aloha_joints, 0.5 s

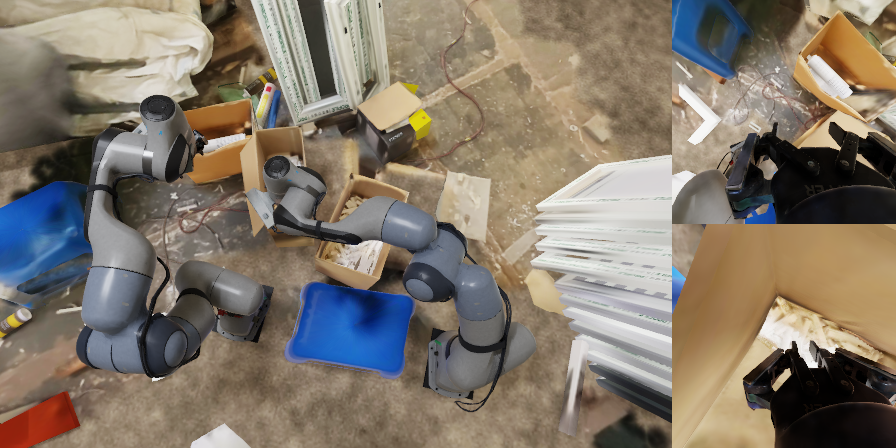R joints 42 47 35 -70 -25 112 117, 317 300 182, -2 5 -100, 65 76 3, 28. L joints -5 -45 20 -138 24 99 118, 315 563 410, 4 19 -98, 94 -35 -3, 87. Camera -52 33 1444, 27 7 -96, 24 -97 0
[-0.093, -0.783, 0.353, -2.416, 0.420, 1.724, 2.054, 0.99, 0.728, 0.829, 0.614, -1.230, -0.443, 1.960, 2.034, 0.32]

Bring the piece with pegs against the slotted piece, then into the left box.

[-0.093, -0.783, 0.353, -2.416, 0.420, 1.724, 2.054, 1.00, 0.777, 0.777, 0.647, -0.963, -0.411, 1.653, 1.991, 0.32]
